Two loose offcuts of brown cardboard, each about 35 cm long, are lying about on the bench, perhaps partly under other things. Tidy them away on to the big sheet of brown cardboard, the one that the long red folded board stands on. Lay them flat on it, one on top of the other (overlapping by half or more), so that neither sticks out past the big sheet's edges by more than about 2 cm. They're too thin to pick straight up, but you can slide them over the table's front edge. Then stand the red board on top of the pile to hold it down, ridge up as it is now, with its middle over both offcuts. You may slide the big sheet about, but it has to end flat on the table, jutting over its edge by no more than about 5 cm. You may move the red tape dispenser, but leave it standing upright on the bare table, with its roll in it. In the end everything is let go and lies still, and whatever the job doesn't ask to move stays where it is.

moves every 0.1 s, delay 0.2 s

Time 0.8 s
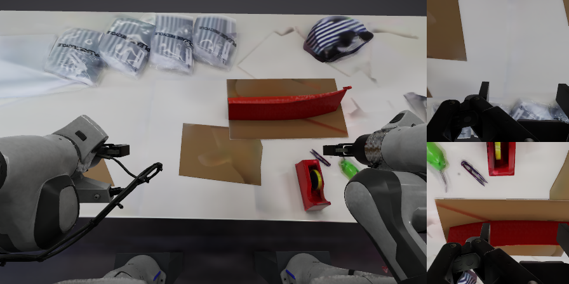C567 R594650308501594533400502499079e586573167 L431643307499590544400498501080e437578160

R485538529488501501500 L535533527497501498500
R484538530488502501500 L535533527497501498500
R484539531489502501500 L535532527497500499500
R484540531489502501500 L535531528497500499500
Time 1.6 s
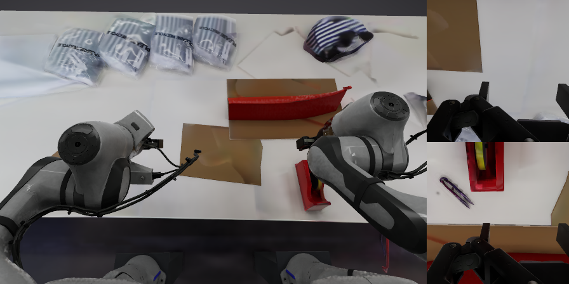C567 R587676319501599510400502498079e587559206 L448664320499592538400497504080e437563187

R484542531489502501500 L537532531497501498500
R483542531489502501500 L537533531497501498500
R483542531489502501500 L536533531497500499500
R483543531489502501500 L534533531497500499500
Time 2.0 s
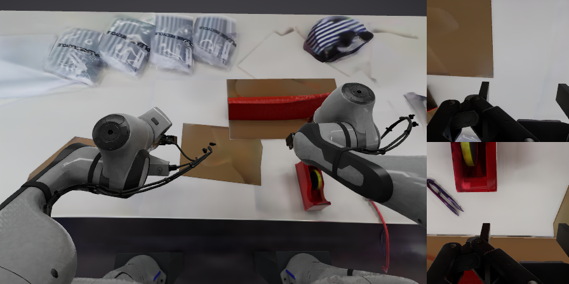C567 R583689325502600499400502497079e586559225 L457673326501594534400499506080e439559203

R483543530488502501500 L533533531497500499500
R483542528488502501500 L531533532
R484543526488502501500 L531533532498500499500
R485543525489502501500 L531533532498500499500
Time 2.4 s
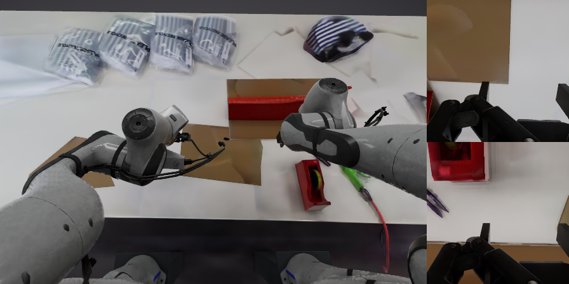C567 R580700331501600491400501497079e585563242 L466682331501595531400499507080e441559217

R488544520492502501500 L532533532498501499500
R490544515494502501500 L533534533498500499500
R493535511496502501500 L533534533498500499500
R494525510498502501500 L534534532498500498500
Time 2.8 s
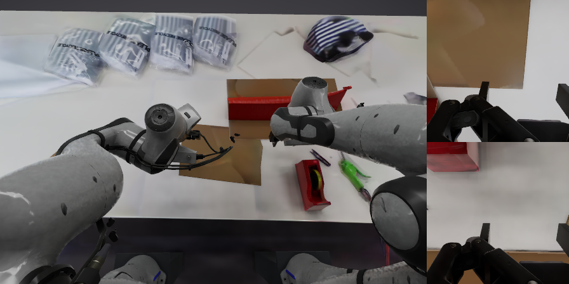C567 R577714336501598482400501496079e584571257 L474692337501596529400498509080e442561233

R495512509 L536534531497501498500
R495503508 L537534531
R495498507 L536534531498501499500
R495497507 L533534530498500500500
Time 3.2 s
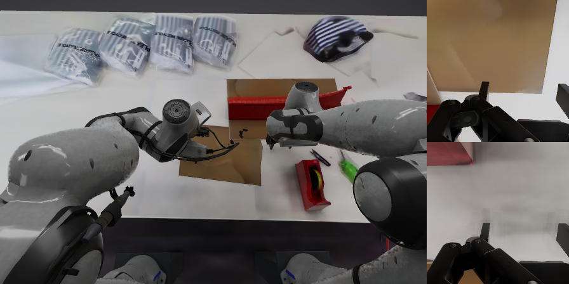C567 R577722337501598478400500496079e583576265 L483702345502597525401500511080e444567249

R495497506 L524525525
R496498504 L520522523
R498499502 L517518521499500501500
L515516519
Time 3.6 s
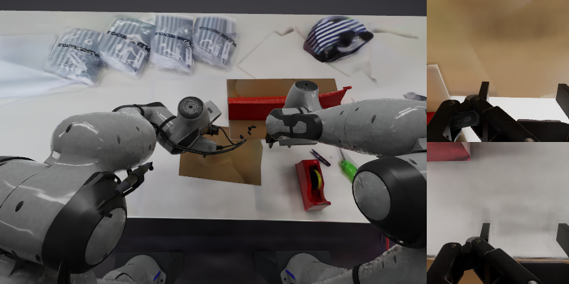C567 R576722338500598479400500497079e583576265 L491711350504597523401501512080e446573259

L513513517499500502500
L511512515
L509510513
L508508512
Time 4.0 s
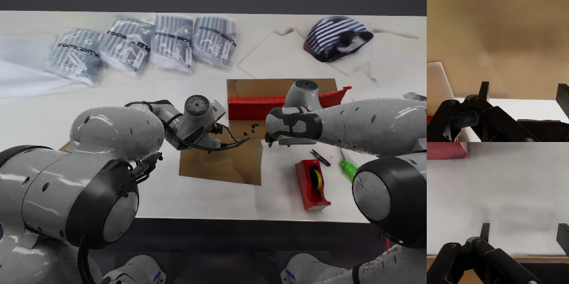C567 R575721338500598479400500498079e583576265 L495715354505598522401502513080e448578265

L507507511499499502500
L507506510
L507505510
L507505509
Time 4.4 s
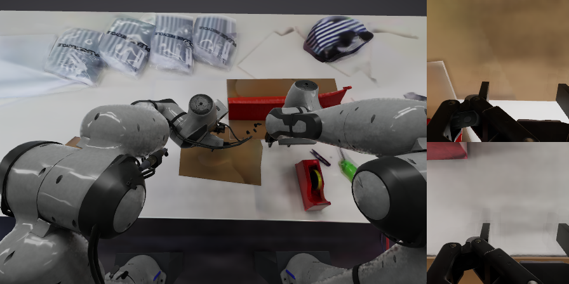C567 R575722338500598479400500498079e583576265 L498719356504598521401502513080e449581268

L505503507
L503502506
L502500505
L501499505
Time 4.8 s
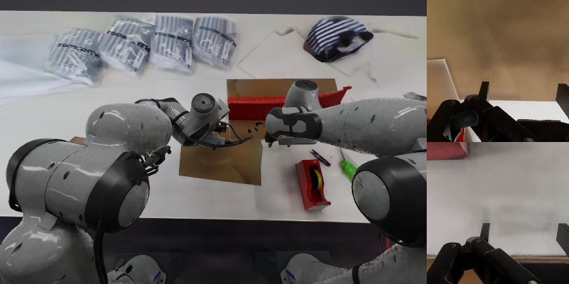C567 R575722338500598479400500498079e583576265 L499720357505598520401502513080e450583269

L501499504
L500499504
L501499503
L500499503
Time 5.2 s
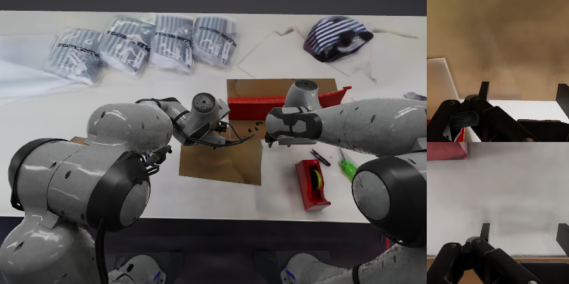C567 R575722338500598479400500498079e583576265 L499720358504598520401501513080e450583270

hold
hold
hold
hold
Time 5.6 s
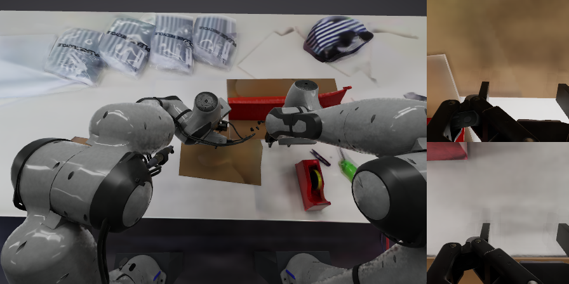C567 R575722338500598479400500498079e583577265 L500720358503598521401500512080e451583270

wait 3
R500507500 L501507499
R500514501 L501513499
R500516503 L501516500
R500517506 L502516501
R500514512 L503513503
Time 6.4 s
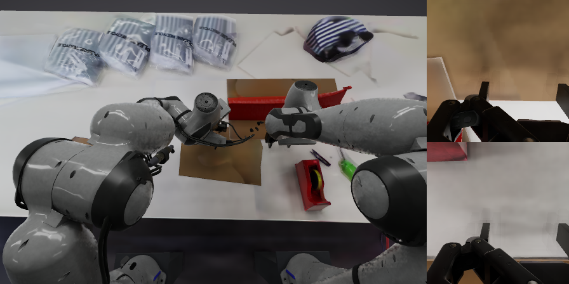C567 R575723338500598478400500498079e583577266 L499721358502598520401499512080e451584270

R500511516 L503510503
R500507520 L503506503
R500505522 L503503503
R502504522 L503502503
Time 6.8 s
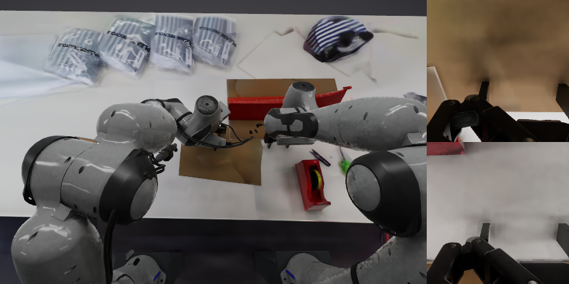C567 R575726340500597478400500498079e583580269 L499726357501598519401499512080e452586272

R504504522 L503502503
R508504521 L503502502
R511504521 L502502501
R512504521
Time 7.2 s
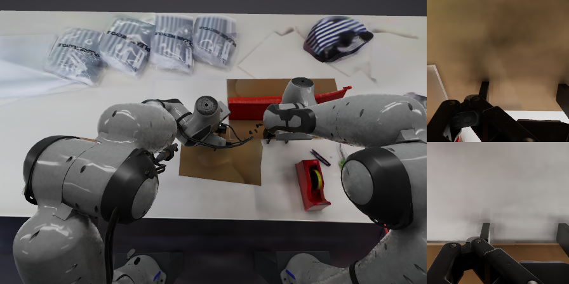C567 R575726345500598479400499499079e583582271 L499726358502598520401500512080e452586272

R513504521
R513504522
R513504522
R513504523
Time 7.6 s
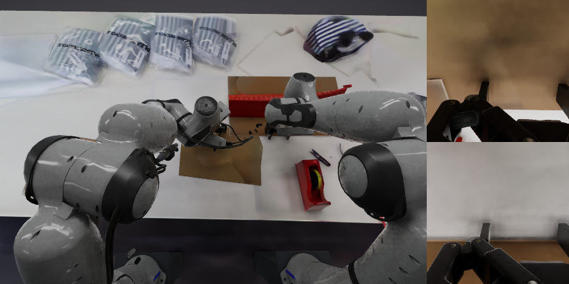C567 R578726351500598479400500500079e584585274 L499726358503598521401500512080e452587272

R514504523
R514504523
R514504523
R512504520
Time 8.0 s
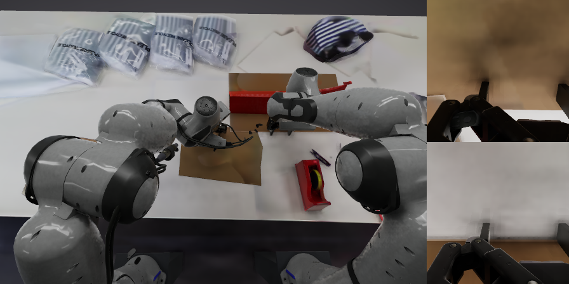C567 R580726355499598479400500501079e584587276 L499726358503598521401500512080e452587272

R510504516
R508505512
R507505509
R506501505
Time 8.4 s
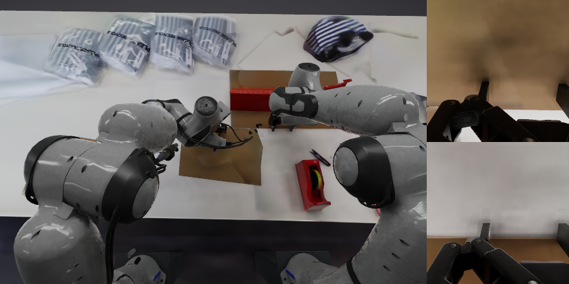C567 R582726360499598479400499501079e585589278 L499726358503598521401500512081e452587272

R506497502
R506494499
R505494498
R505491497
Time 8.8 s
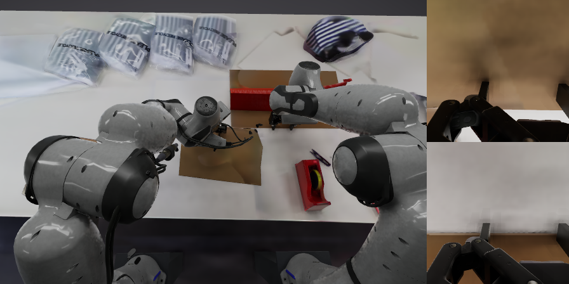C567 R583725361499598479400499501079e585590278 L499726358503598521401500512081e452587272

R505489496
R505487495
R505486494
R505487493
R505490492
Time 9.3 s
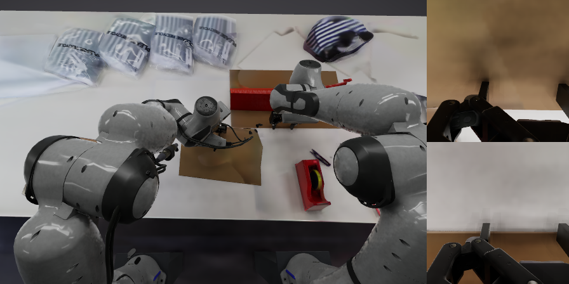C567 R583724361499598479400499501079e585589278 L499726358503598521401500512081e452587272

R505493492
R505495492
R505496492
R505496492
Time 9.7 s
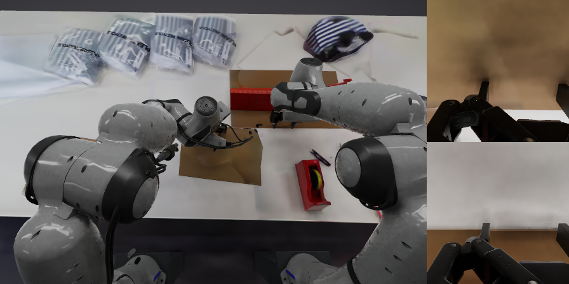C567 R583721361499598479400499501079e585588277 L499726358503598521401500512081e452587272

R504496493
R503497495
R502498498
hold
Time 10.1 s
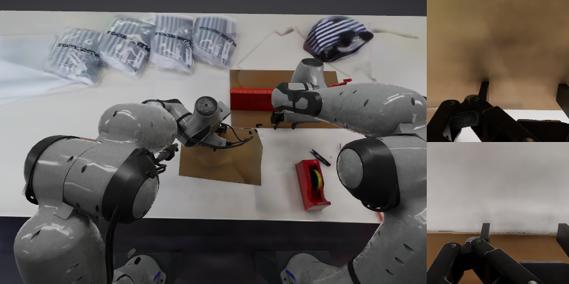C567 R583721360499598478400499499079e586587276 L499726358503598521401500512081e452587272

R501501502
R501502503
R500503503
R500502503
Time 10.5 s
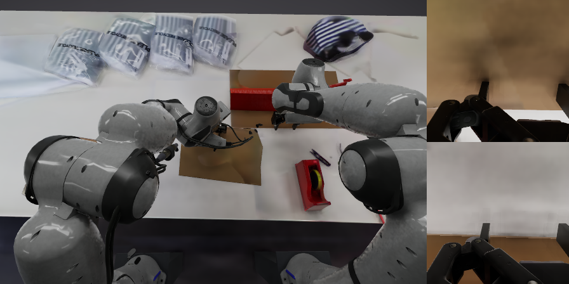C567 R584720359500598478400499498079e586586275 L499726358503598521401500512081e452587272

R500502502
R500502502
R500502501
R500502501
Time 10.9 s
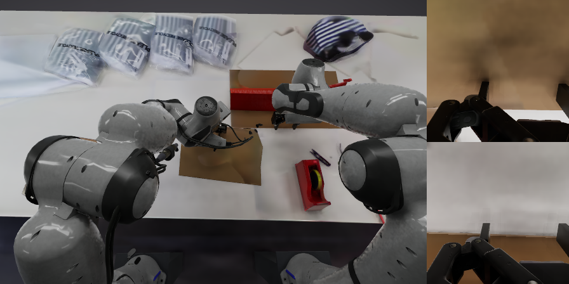C567 R584720359500598479400500498079e586586275 L499726358503598521401500512081e452587272

R500502501
R501491502501497499509 L501492501
R502481504502493499509 L501482503
R503467505503488500507 L506482516
R503455505504485500500 L510482529
R503448504504483500500 L513485539
R503445499503483500500 L515490543498499500500
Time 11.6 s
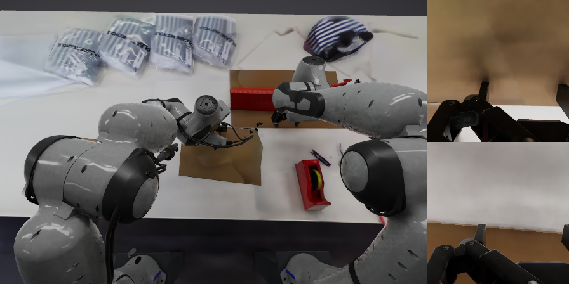C567 R585716361503598482400501491089e586584274 L500724361503598522401500512081e453587273

R503447498502481500500 L513496536
R504449499502478500500 L511501528
R506456502503476500500 L507505516
R507462505503475500500 L505506509
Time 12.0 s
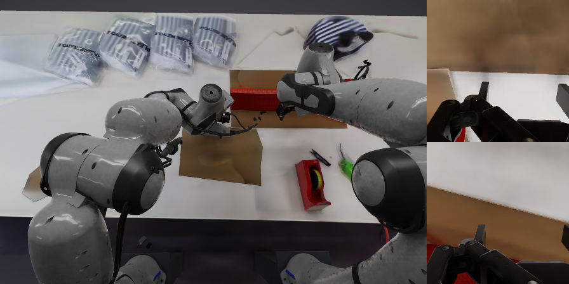C567 R587700365507599489405503470089e586578267 L504724372502597522400500510081e454593277

R507472508503474500500 L502502504
R507480511504474500500 L501503502
R506489516505473500500 L500503498497501501500
R506494520505473500500 L499504495497501501500
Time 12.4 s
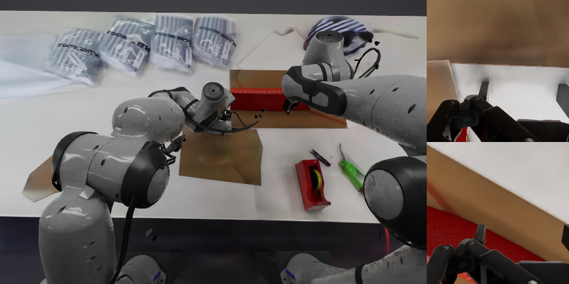C567 R590691369509599496415506447089e587575263 L505726374503597523400501510081e455596279

R506497521505473500500 L499504491497501500500
R505499523506473500500 L500504486497501500500
R505502525506473500500 L500504479
R505503526506473500500 L500503473
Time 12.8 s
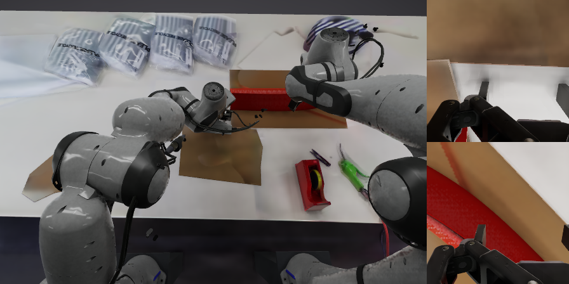C567 R592689374510599503430510429089e588575263 L505726374503597523400500510081e455596279

R505504526505473500500 L500503466
R506503527505473500500 L499503460497500500500
R506502529506473500500 L498503457497499501500
R506501531506474500500 L496503456497498501500
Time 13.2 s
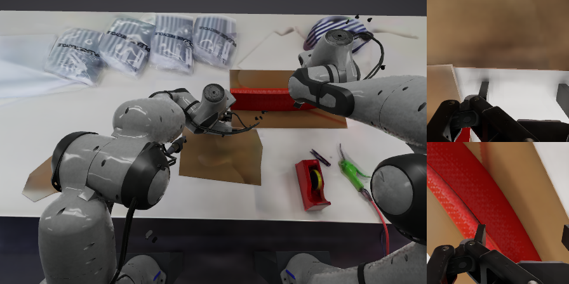C567 R594690381509599512452515414089e590576264 L506726373503597523401501511081e455595278

R506501533506474500500 L495503455496498501500
R500500500500500500500 L500500500500500500500
R500500500500500500500 L500500500
R497499498 L499500509
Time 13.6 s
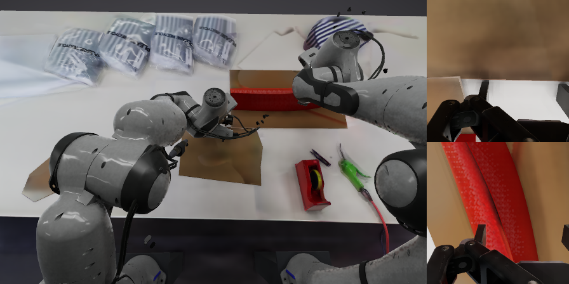C567 R597690387506598519474520406089e593577266 L507726369504597524401501512081e456594277

R497497499 L499500508
R497497499 L498500507
R497497499 L498500504
R497497499 L497500503
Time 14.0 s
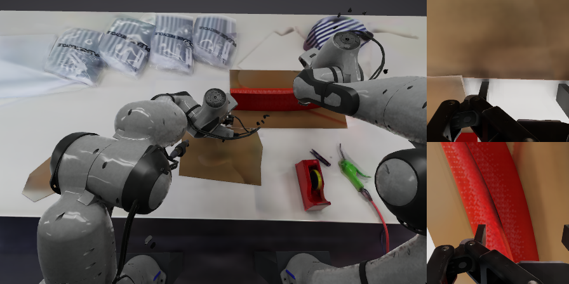C567 R598691386506598519473520406089e593578266 L507726370504597524401501511081e456594277

R497497499 L497500502
R497497499 L497500502
R498497499 L497500501
R499497499 L497500501
R500498499 L497500501
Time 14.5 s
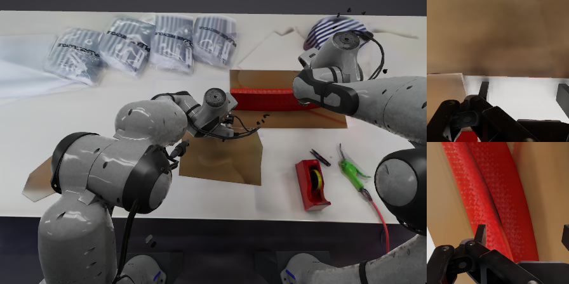C567 R597691387506598519474520406089e593578266 L508726371504597525401501511081e456594277

L497500501
R500500498 L497500501
R500501498 L497500501
R500501498 L497500501
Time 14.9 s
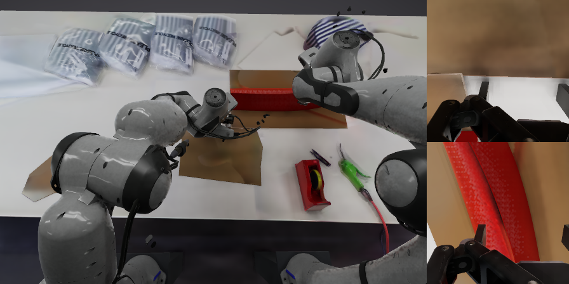C567 R597690387506598519474520406089e593577266 L508726371504597525401501511081e456594277

R501500504501495500500 L495496503
R502500510502490500500 L493491505
R503500515503485500500 L490491508496500501500
R504500519504484501500 L489490509495500502500
R504500522505485502500 L488490510495500502500
R503501522505487502500 L491489508495500501500
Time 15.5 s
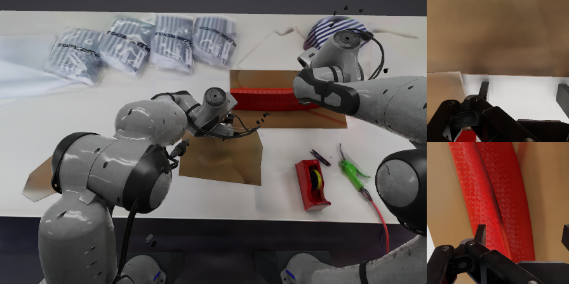C567 R597690387506598520482521404089e594577266 L507726371503597524401501511081e456594277

R501503523504489503500 L494489505495501500500
R500504524504489503500 L496490502496501500500
R499504525504489503500 L498490501497501499500
R500505524504490504500 L498490500497501499500
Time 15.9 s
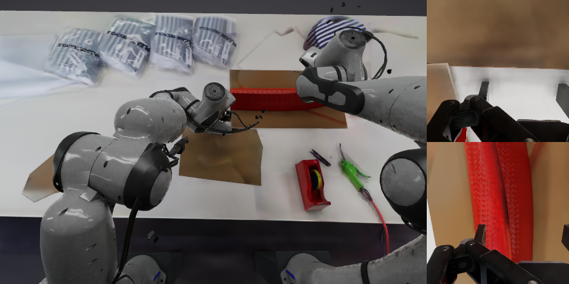C567 R599689389504597523496523403089e596578266 L504726374501598522401499510081e456595278

R499505521504493504500 L498490499497501499500
R499504518503496504500 L498490500
R499504516503498503500 L498491500
R498503515503498503500 L499493499
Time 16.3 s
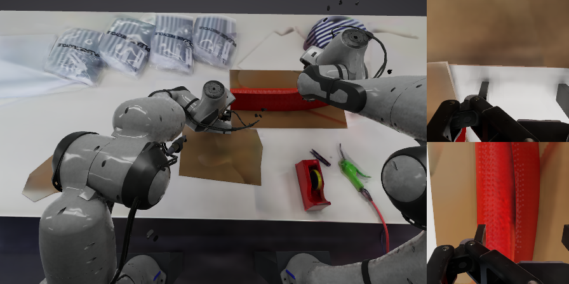C567 R599689392502597524502524403089e597579267 L504726374502598520401500510081e455596279

R498503515503498503500 L500495498
R499504512502499503500 L500496497
R500504509 L499496497
R500502505 L499497497
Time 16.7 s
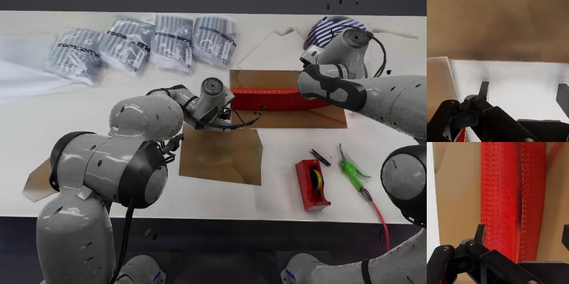C567 R599689394500596526504526404089e598580269 L504724374503598519401500511081e454595279

R500500502 L498498497
L498500497
R499498498 L499501497
R500499498 L499501498
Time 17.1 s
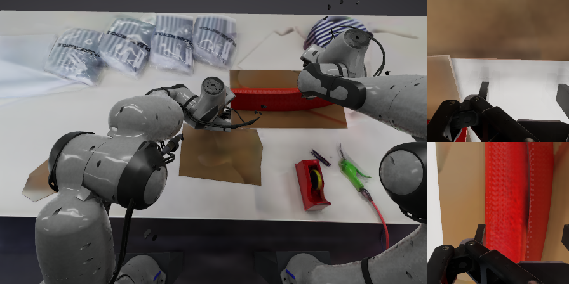C567 R599690396499596527503527404089e599582270 L504723374502598519401500511081e454595278

R500499497
R500499497
R500499497
R500499497
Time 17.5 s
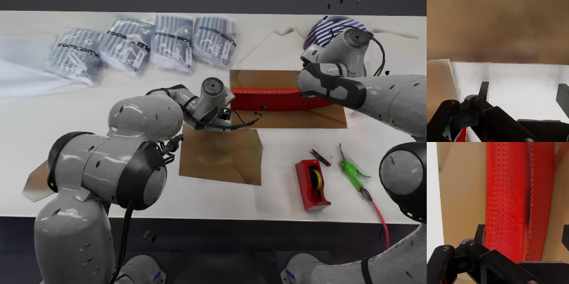C567 R599690396499596527503527404089e599582270 L504724373502598519401500511081e454594278

R500499497
R500499497
R502508500500500500477
R504516503500499500477
R504525506500499499480
R504533510500499499490
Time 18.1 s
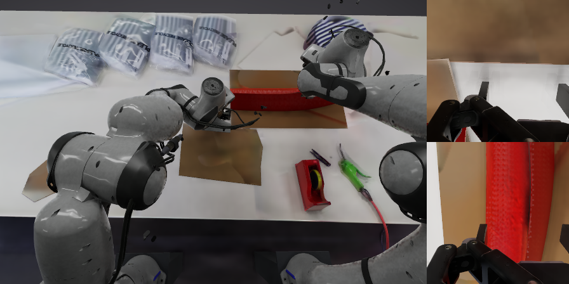C567 R599690396499596527503527404080e599582270 L504723373502598519401500511081e454594278

R504532511
R504527512
R504517512501499498460
R503509512502499498460
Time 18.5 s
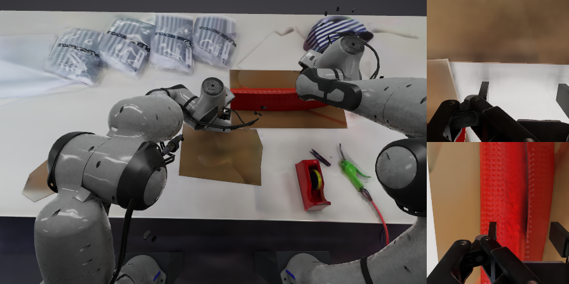C567 R599698396497597526503526403065e599585272 L504724374502598519401500511081e454594278

R503504511502499498460
R503503509501499498460
R503505506500499498460
R502507504499499498465
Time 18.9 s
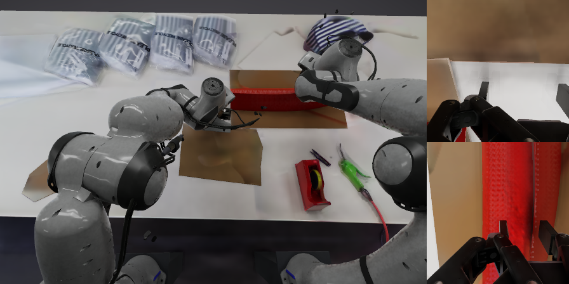C567 R599699398497596528503528404035e600586274 L504723374502598519401500511081e454594278

R502505504499499498465
R502504503499499498465
R502501503 L500503500
R502499502 L501507501
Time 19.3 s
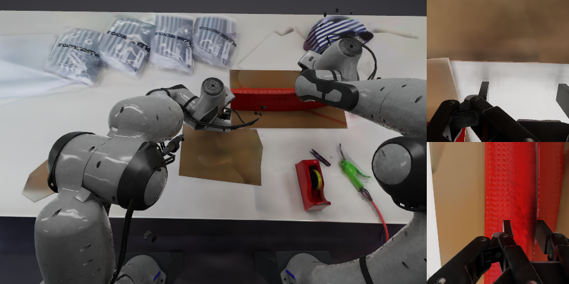C567 R599699398497596528504528404034e600587274 L504723374502598519401500511081e454594278

R502496502 L501509502
R502493502 L503511503
R502488502 L504511503501500500500
R502482502 L504511503
R502476501 L503510500
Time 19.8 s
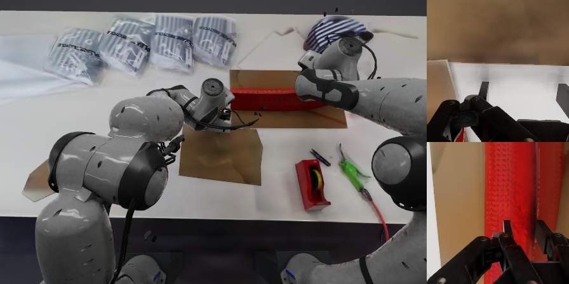C567 R599699399498596527504528404033e600587274 L504724373502598519401500511081e455595278

R501471500 L502508496
R500471499 L501506491
R499473498 L501505486
R498480497 L500503482
